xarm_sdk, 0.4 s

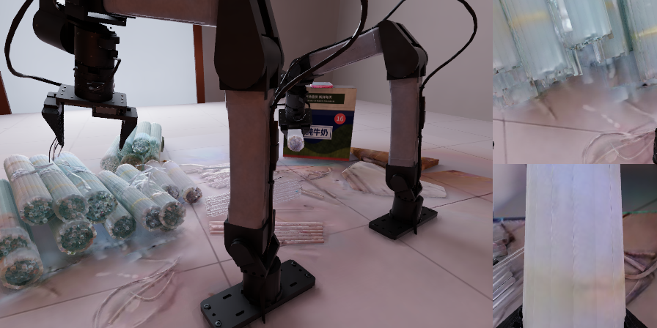R 386 -196 145, 39 -39 -84, -65 -76 5, 44. L 271 408 241, 27 15 -95, -17 -96 -20, 93. Camera -311 456 383, 78 -52 -34, -55 -83 0
right.set_servo_cartesian([385.7, -196.0, 144.8, 176.7, -33.1, -38.7])
right.set_gripper_position(402)
left.set_servo_cartesian([270.9, 407.8, 241.4, -168.2, -13.7, -12.9])
left.set_gripper_position(843)

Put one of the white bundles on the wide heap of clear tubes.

right.set_servo_cartesian([344.1, -252.1, 156.3, 178.0, -35.6, -48.3])
right.set_gripper_position(0)
left.set_servo_cartesian([271.1, 407.9, 241.4, -168.2, -13.6, -12.9])
left.set_gripper_position(850)
